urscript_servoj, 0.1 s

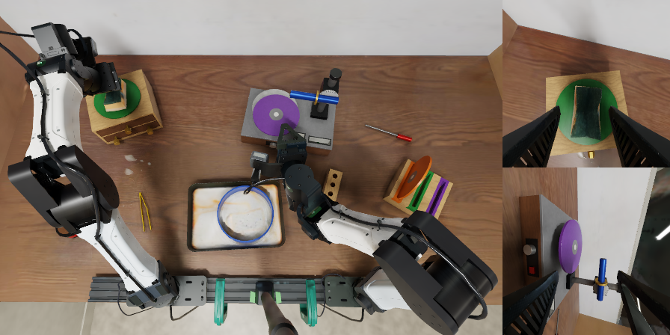R joints 41 95 30 52 31 -82, 371 -46 151, 97 14 -20, 20 2 98, 80. L joints 20 125 114 -44 4 5, 530 441 168, 56 15 -82, 25 -97 0, 65. Camera 64 35 786, 34 0 -94, 0 -100 0
servoj([0.7180, 1.6637, 0.5236, 0.9019, 0.5412, -1.4262]) # right
rq_move(40) # right
servoj([0.3479, 2.1878, 1.9980, -0.7719, 0.0686, 0.0936]) # left
rq_move(79) # left

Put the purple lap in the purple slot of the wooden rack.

servoj([0.7021, 1.7988, 0.4988, 1.0391, 0.5294, -1.4468]) # right
rq_move(33) # right
rq_move(76) # left
